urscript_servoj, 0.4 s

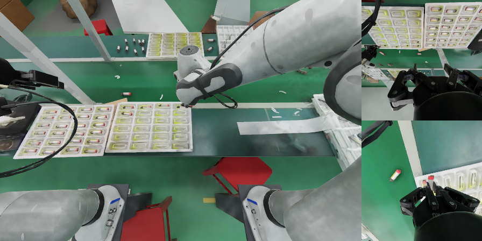R joints 14 27 20 -117 -15 141 -31, 493 -26 70, 0 -1 -100, -97 23 0, 14. L joints 2 -62 9 -160 6 125 7, 348 424 393, 46 1 -89, -1 100 1, 88. Camera 63 -2 708, 45 2 -89, 0 -100 -2
servoj([0.2502, 0.4686, 0.3504, -2.0459, -0.2642, 2.4685, -0.5497]) # right
rq_move(213) # right
servoj([0.0430, -1.0889, 0.1623, -2.7981, 0.0997, 2.1862, 0.1203]) # left
rq_move(0) # left

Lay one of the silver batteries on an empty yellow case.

servoj([0.2750, 0.4920, 0.3780, -2.0358, -0.2979, 2.4726, -0.6171]) # right
rq_move(255) # right
